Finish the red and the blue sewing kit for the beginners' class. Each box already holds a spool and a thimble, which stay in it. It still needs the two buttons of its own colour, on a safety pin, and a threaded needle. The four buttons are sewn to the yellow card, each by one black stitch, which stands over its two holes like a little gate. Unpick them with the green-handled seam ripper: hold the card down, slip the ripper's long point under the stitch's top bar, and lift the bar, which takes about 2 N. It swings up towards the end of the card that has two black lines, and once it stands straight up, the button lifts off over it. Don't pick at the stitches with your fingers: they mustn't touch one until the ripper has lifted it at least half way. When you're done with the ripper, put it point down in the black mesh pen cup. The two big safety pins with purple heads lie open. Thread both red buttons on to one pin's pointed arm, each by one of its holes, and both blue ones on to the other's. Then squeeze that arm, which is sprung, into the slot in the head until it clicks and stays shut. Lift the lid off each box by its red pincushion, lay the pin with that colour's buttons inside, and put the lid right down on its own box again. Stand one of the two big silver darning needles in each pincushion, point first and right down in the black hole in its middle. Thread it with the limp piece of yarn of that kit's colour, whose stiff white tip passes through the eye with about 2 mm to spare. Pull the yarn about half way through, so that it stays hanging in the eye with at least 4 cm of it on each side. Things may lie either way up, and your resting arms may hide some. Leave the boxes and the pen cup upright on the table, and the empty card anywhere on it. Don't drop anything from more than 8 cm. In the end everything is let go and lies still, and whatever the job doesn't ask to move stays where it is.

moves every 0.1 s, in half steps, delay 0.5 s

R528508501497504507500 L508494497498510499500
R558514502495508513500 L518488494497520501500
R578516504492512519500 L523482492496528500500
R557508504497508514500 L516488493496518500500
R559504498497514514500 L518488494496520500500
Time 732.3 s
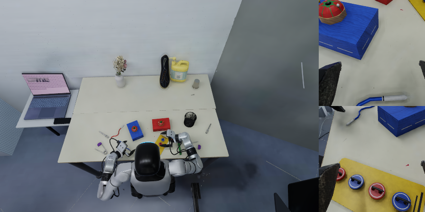C558 R495783361407538504507506600082e549765312 L444789353558547566573506432083e417763276

R567504491494518515500e521484476 L520488498496526500500
R571504490493522517500e522482477 L522488498497528501500
R568498487495528513500 L524494499495532502460
R561496477492534514500 L530496500494536504460
R555488477493540506500 L535498504493542506460
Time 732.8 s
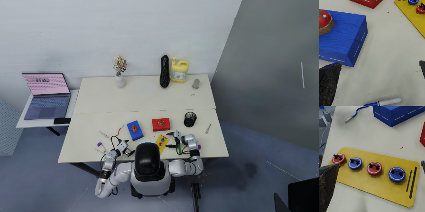C558 R506786361405530508512511599082e550765309 L447787352566549557563506423083e413762280

R542478481497542501500 L536504502491542507460
R529478482495542496460 L537510504493542508469
R522478483494540493460e512456427 L539516505492540510485
R516478487494538489468e509452435 L541520506494542510500
R512482487493538486488 L545520506494542510500
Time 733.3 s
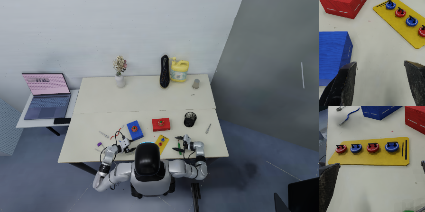C558 R519789357405523523528520594082e553763302 L452784352576551542545506411050e410761288

R506486490493538486500 L547524506494542508500
R507490492490538483500 L549526507496542509500
R507494494488538482500 L551530508498542510500
R505498493487536484500 L553532507499542513500
R505504493485536483500 L558534506499542513500
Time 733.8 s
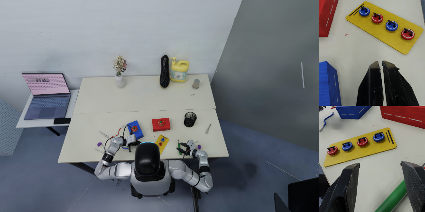C558 R527786351420531552559524577039e556754284 L463785354582556510510504401004e410761306

R505508493485534483500 L555532509500540511500e553484571
R502506494487522488500 L536526508499526508500e533480550
R502506494489518491500 L528522505500522506500
R504510495489518491500 L533514503501520503500
R501510492488516493500 L533510509503520503500
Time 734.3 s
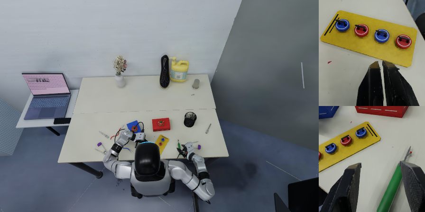C558 R529785349443545569581521555037e555747274 L476790355578560482477502403004e419763322

R501510492490514494500 L523508512502516505500
R499510491489510495500 L519504512503512503500
R502514494486516492500 L511500511504506502500e511478522
R502518494481524488500 L503496510e499476517
R501518492482520491500 L504490506
